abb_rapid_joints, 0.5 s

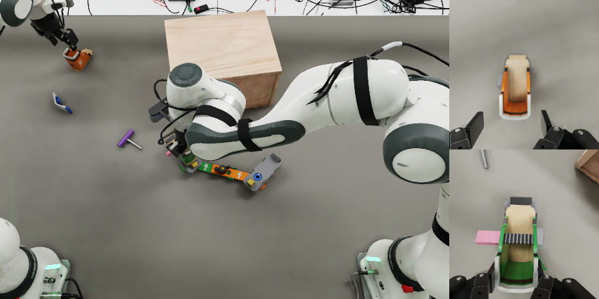R joints 33 37 31 -94 -18 128 26, 337 81 120, -5 7 -100, 69 -72 -8, 49. L joints 27 48 -36 -80 30 122 7, 746 524 115, 6 -2 -100, -36 -93 0, 74. Camera -60 -3 1028, 40 -3 -92, -3 -100 2
T_ROB_R: MoveAbsJ [33.2,37.2,31.0,-93.8,-17.7,127.6,26.1], vmax, fine, tool0;
T_ROB_R: g_MoveTo 49.0;
T_ROB_L: MoveAbsJ [27.2,48.4,-36.3,-79.9,29.6,122.5,6.5], vmax, fine, tool0;
T_ROB_L: g_MoveTo 73.8;

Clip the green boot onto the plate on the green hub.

T_ROB_R: MoveAbsJ [33.5,37.7,30.7,-93.1,-17.8,127.3,25.9], vmax, fine, tool0;
T_ROB_R: g_MoveTo 9.1;
